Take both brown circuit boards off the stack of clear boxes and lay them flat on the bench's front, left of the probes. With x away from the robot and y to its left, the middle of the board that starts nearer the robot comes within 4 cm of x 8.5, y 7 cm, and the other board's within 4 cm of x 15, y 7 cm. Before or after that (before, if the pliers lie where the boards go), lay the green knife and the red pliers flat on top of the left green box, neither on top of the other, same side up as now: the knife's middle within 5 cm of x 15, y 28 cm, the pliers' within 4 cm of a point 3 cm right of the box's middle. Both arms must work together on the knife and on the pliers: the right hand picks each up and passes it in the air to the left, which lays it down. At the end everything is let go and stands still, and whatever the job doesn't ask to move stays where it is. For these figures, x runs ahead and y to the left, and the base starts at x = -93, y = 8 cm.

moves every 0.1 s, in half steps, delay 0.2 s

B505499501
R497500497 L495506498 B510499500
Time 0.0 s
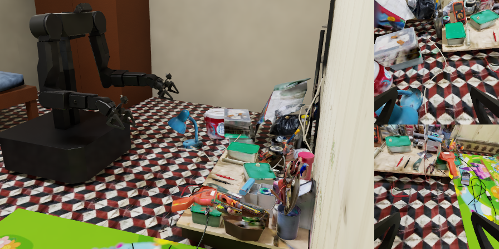C520 R429645636575554461463484408099e318621675 L480642766583553480467516407099e372621813

R497498497 L495508498 B515498500
R496500500 L496506500 B519497500
L496506500 B520497500
L496506500 B521497500
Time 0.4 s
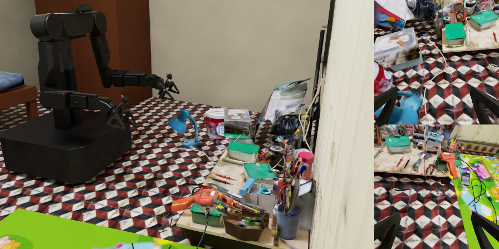C520 R431645635575554461463484408099e319621674 L482642766583553480467516407099e374621812

L496506500 B521497500
L496506500 B521496500
L497504499 B521496500
B521496500
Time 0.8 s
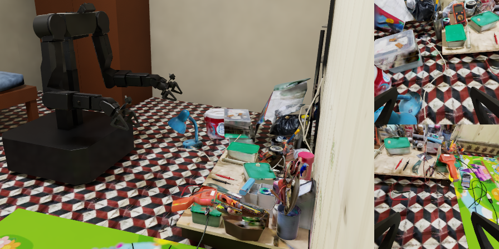C520 R435645633575554461463484408099e324621672 L486642764583553480467516407099e378621810

B521496500
B520496500
B520496500
B520497500
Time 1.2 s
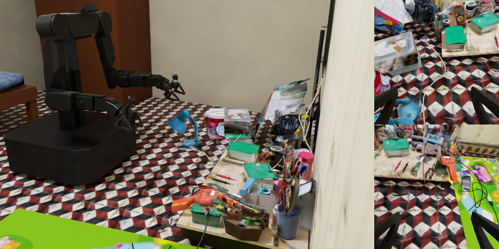C520 R440645631575554461463484408099e328621669 L491642761583553480467516407099e383621808

B520497500
B521497500
B521496500
B521496500
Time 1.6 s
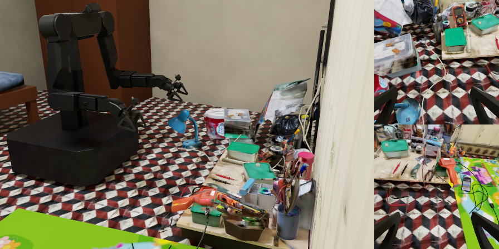C520 R444645629575554461463484408099e333621667 L495642759583553480467516407099e387621805

B521496500
B521496500
B521496500
B521497500
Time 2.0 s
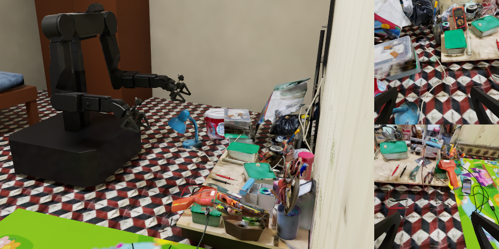C520 R448645626575554461463484408099e337621665 L500642756583553480467516407099e391621803

B520497500
B520497500
B520496500
B520496500
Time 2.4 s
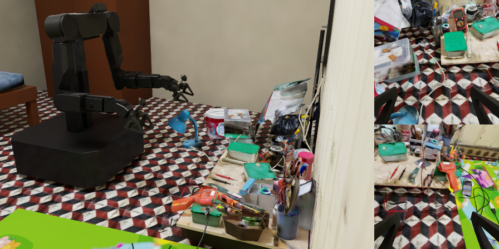C520 R453645624575554461463484408099e342621662 L504642754583553480467516407099e396621801

B521496500
B521496500
B521496500
B521496500
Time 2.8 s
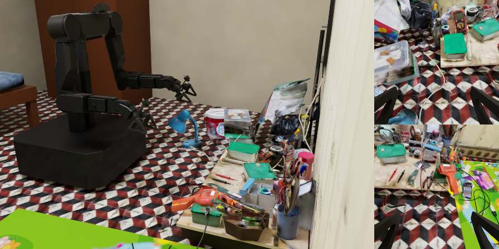C520 R457645621575554461463484408099e346621660 L508642752583553480467516407099e400621798

B521496500
B521497500
B521497500
B520497500
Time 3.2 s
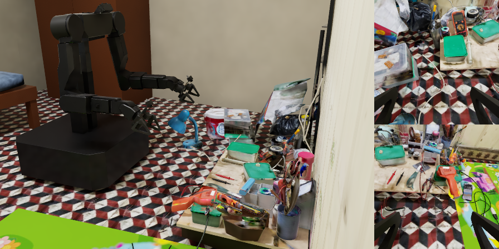C520 R462645619575554461463484408099e351621658 L513642749583553480467516407099e405621796

B520496500
B520496500
B520496500
B521496500
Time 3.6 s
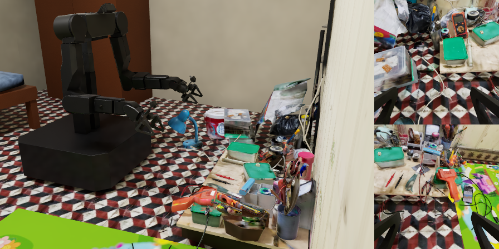C520 R467645616575554461463484408099e356621655 L518642747583553480467516407099e410621793

B521496500
B521497500
B521497500
B521497500
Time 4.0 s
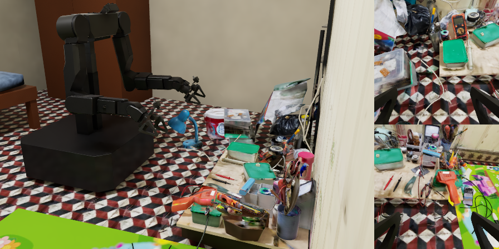C520 R470645614575554461463484408099e359621653 L522642745583553480467516407099e414621791

B521496500
B521496500
B520496500
B520496500
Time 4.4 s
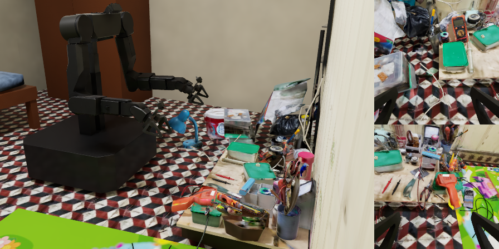C520 R475645612575554461463484408099e364621651 L526642742583553480467516407099e418621789

B520496500
B520496500
B521497500
B521497500
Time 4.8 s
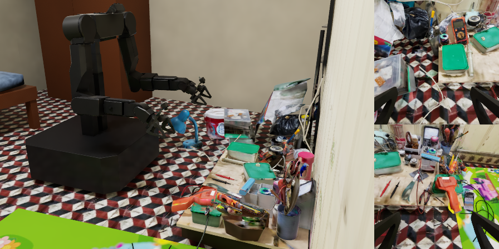C520 R479645610575554461463484408099e368621648 L531642740583553480467516407099e422621786

B521497500
B521496500
B521496500
B521496500
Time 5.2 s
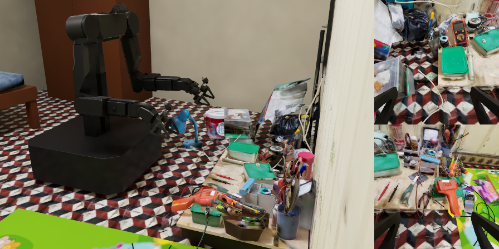C520 R484645607575554461463484408099e373621646 L535642738583553480467516407099e427621784

B521496500
B521496500
B520496500
B520497500
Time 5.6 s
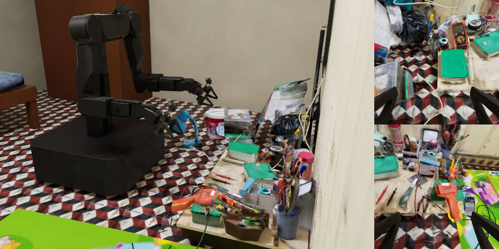C520 R488645605575554461463484408099e377621643 L540642735583553480467516407099e431621782

B520497500
B520497500
B521496500
B521496500
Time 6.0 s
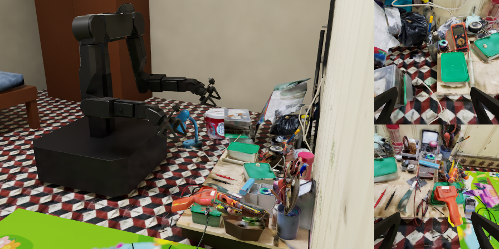C520 R493645602575554461463484408099e382621641 L544642733583553480467516407099e436621779

B521496500
B521496500
B521496500
B521496500
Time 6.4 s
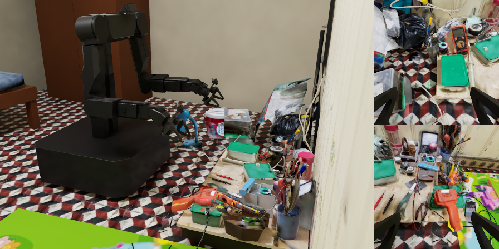C520 R497645600575554461463484408099e386621639 L548642730583553480467516407099e440621777

B521497500
B520497500
B520497500
B520496500
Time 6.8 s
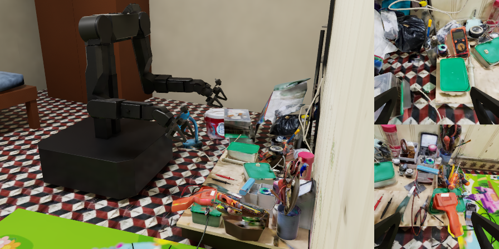C520 R502645598575554461463484408099e390621636 L553642728583553480467516407099e445621775

B520496500
B521496500
B521496500
B521496500
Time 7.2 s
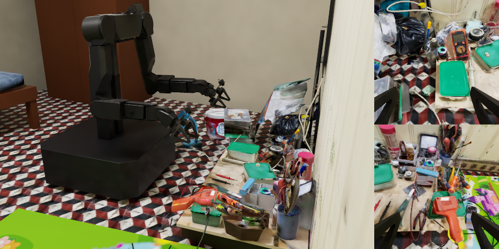C520 R506645595575554461463484408099e395621634 L557642726583553480467516407099e449621772

B521496500
B521497500
B521497500
B521497500
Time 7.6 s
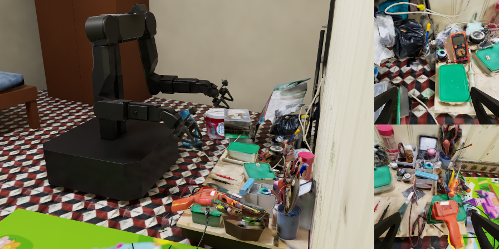C520 R510645593575554461463484408099e399621632 L562642723583553480467516407099e454621770

B520496500
B520496500
B520496500
B520496500
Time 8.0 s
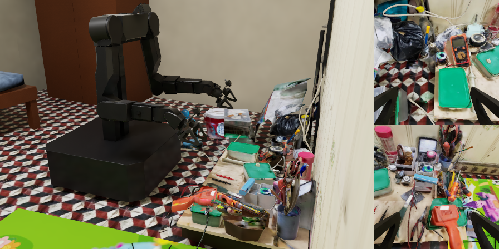C520 R515645591575554461463484408099e404621629 L566642721583553480467516407099e458621768

B521497500
B521497500
B516497500
B511498500
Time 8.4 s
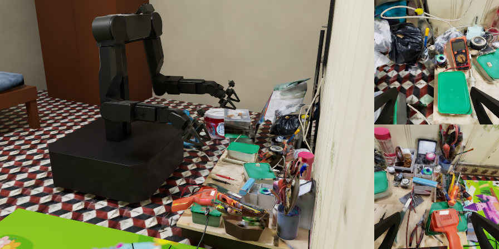C520 R519645588575554461463484408099e408621627 L570642719583553480467516407099e462621765

B506498500
hold
hold
hold
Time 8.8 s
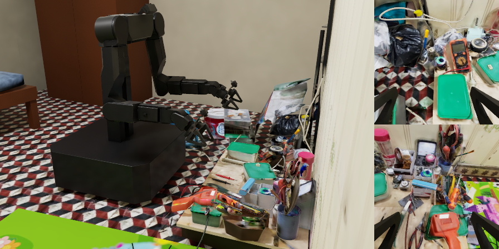C520 R522645587575554461463484408099e411621626 L573642717583553480467516407099e465621764

R503508503501500504500
R507514506504500505500
R516534513509502512500
R524552517512504521500
R537560531515502522491
